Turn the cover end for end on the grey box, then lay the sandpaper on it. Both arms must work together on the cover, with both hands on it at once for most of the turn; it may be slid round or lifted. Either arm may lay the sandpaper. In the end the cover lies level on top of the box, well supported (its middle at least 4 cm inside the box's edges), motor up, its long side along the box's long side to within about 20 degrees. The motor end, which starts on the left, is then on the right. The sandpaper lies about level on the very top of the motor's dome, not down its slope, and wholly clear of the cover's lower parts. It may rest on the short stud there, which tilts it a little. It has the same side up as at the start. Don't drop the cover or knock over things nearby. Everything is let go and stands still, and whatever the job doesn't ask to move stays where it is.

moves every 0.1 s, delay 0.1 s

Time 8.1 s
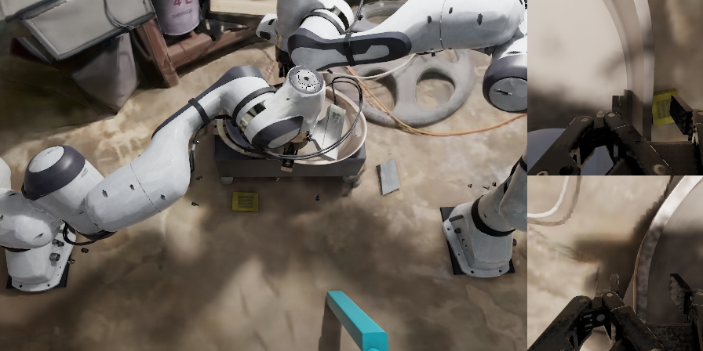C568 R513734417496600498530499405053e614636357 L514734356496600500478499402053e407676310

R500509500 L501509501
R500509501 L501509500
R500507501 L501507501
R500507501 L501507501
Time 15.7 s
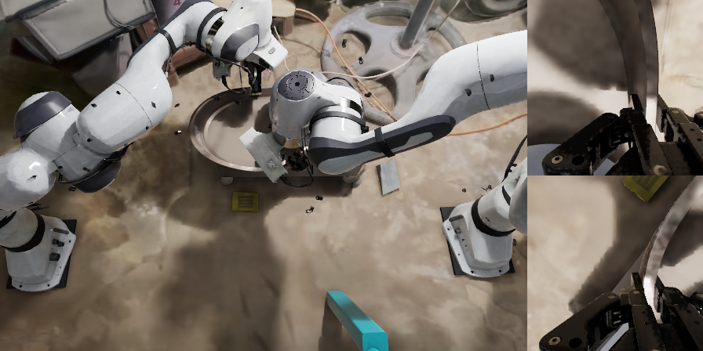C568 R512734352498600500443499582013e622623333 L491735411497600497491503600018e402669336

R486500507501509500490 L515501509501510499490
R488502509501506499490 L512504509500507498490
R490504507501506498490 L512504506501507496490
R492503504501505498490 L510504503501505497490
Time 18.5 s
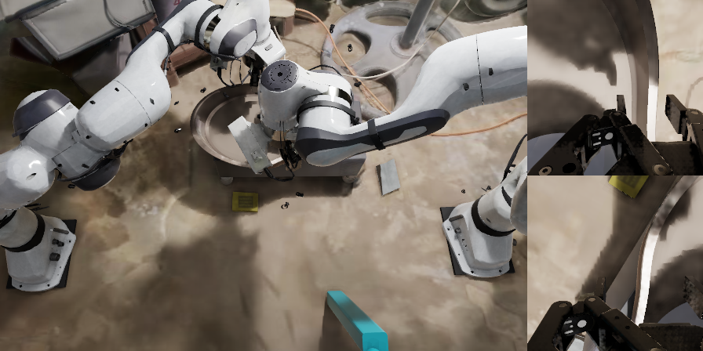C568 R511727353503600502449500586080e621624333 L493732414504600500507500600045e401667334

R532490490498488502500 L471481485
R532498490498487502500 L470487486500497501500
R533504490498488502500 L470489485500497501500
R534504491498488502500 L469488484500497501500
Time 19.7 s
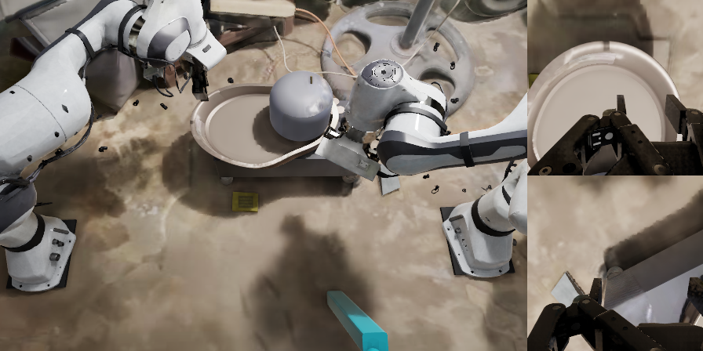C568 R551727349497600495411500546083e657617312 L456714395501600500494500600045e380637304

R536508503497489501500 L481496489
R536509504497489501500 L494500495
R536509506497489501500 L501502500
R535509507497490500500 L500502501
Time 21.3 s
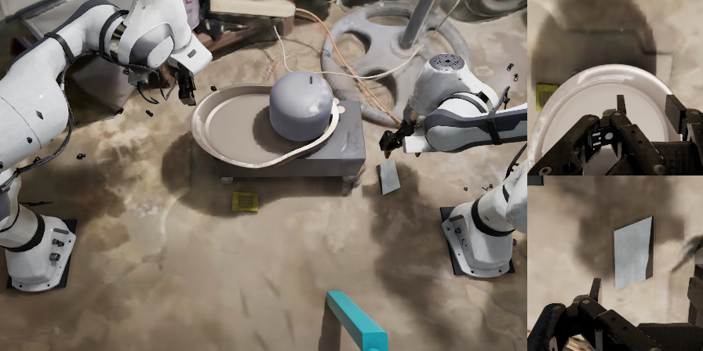C568 R597753365501599483400500494083e669618312 L450713392500600501492499600045e374633299

R503515504
R501515502
R501519502
R500516501
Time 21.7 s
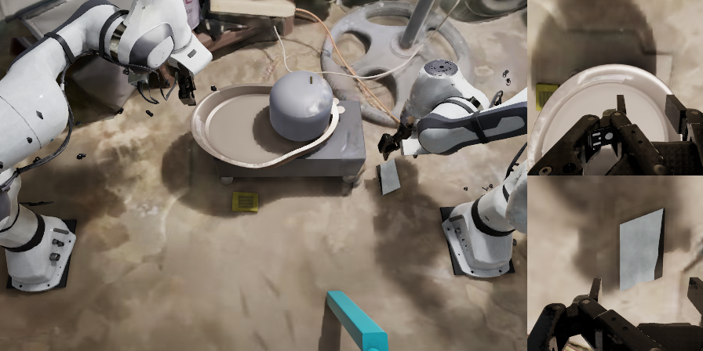C568 R598760367501599483400500493083e662616318 L450713392500600501492499600045e374633299

R499510500
R500508500
R500509500499499500500
R500509500
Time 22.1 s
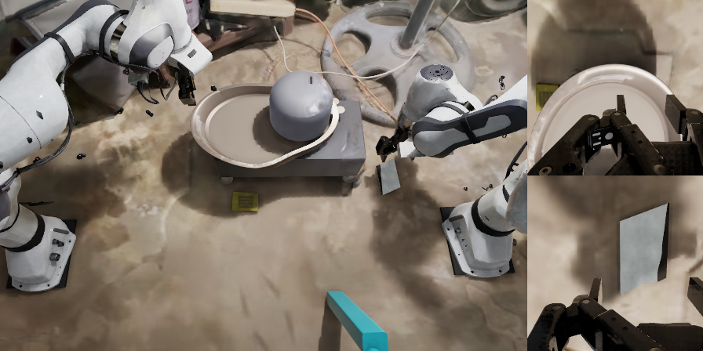C568 R598765368501599483400500493083e657616322 L450713392500600501492499600045e374633299

R500508500
R500508500
R500505499
R500502499
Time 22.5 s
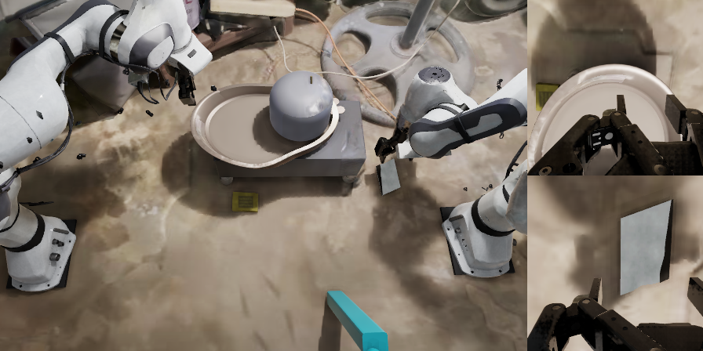C568 R598767368501599483400500492083e654616325 L450713392500600501492499600045e374633299

hold
hold
R501501498
R501501498
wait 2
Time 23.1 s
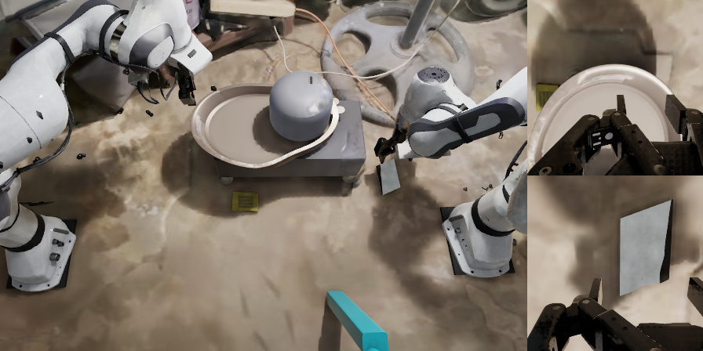C568 R597768368501598483400500492083e653616325 L450713392500600501492499600045e374633299

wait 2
R497510498
R494519496
R493524496
R494520499
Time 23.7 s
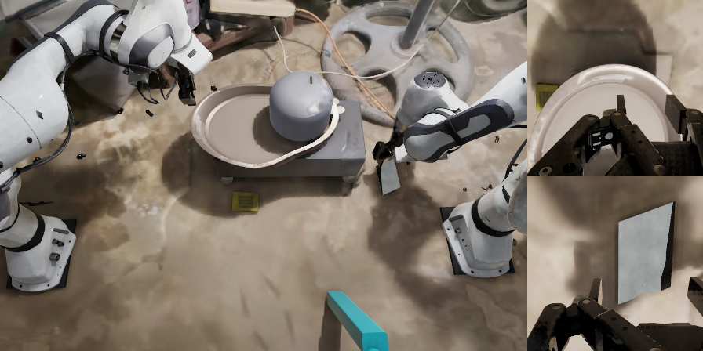C568 R597773367502598482400500492083e648617328 L450713392500600501492499600045e374633299

R496513500
R498507500
R498506500
R498507500
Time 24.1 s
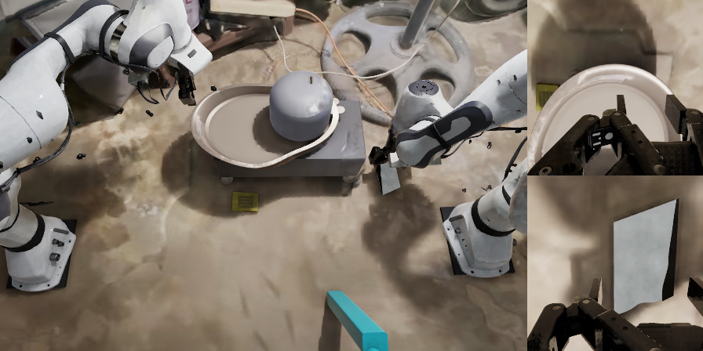C568 R596778366502598482400500492083e640618333 L450713392500600501492499600045e374633299

R499509500
R499509500
R498507500
R498507500
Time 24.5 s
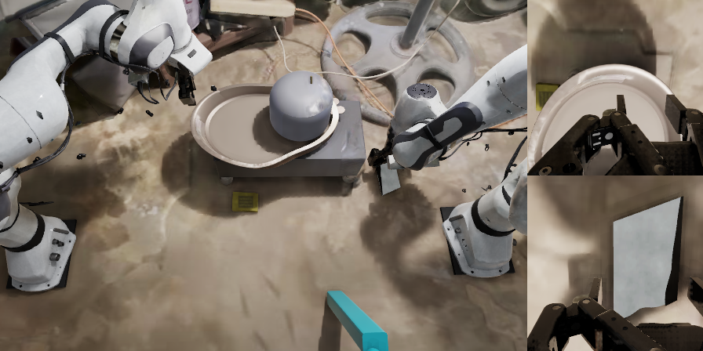C568 R596781366502598482400500492083e637619335 L450713392500600501492499600045e374633299

R498505500
R499502501
hold
hold
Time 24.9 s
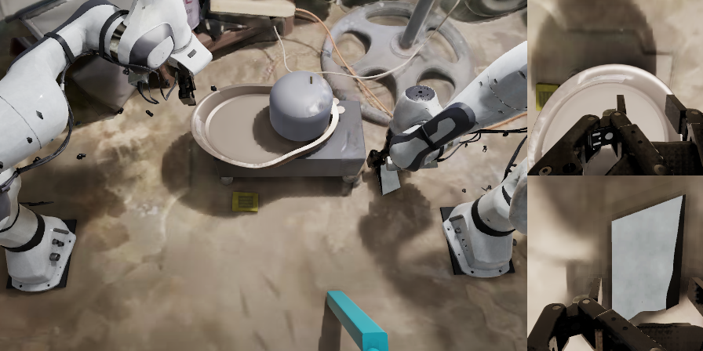C568 R595783366502598482400500492083e634620336 L450713392500600501492499600045e374633299

hold
R500500500500501500460
R500499500500501500460
R500499500500500500460
R500498500500500500460
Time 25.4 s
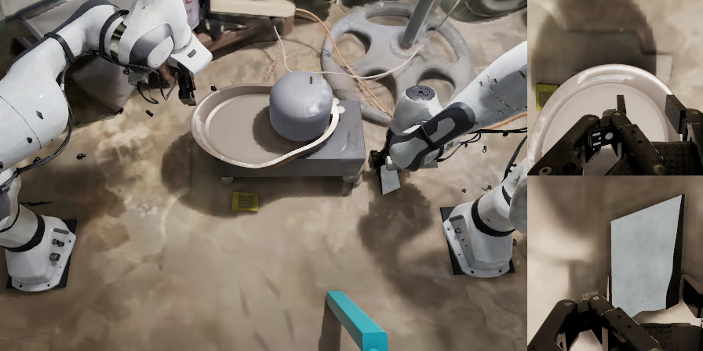C568 R595783366501598482400500493066e635620336 L450713392500600501492499600045e374633299

R500499500500500500460
R501499500500500500460
R501482500500499500460
R501464501500497500460
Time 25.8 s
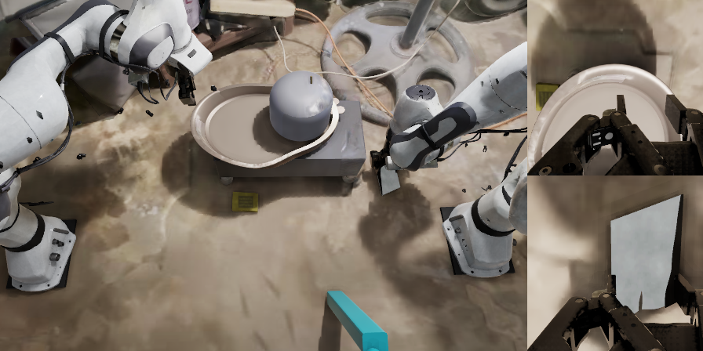C568 R595782366501598482400500492057e638619334 L450713392500600501492499600045e374633299

R501447502500497500490
R501445502500496499490
R498448503500495499490
R496447504500495499490
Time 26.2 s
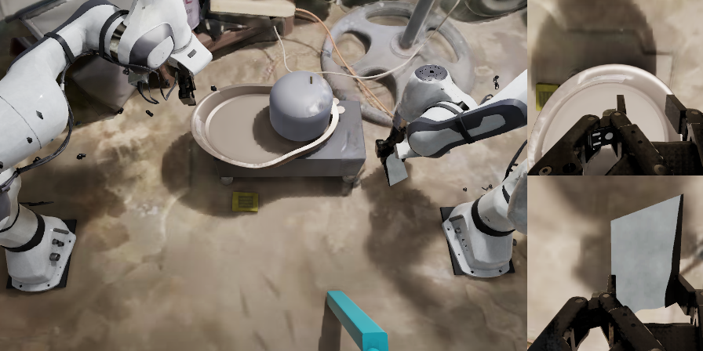C568 R594762367501599483401499486057e657616322 L450713392500600501492499600045e374633299

R494447505500495499490
R493447505500494499490
R489449507499493499490
R487450508499493499490
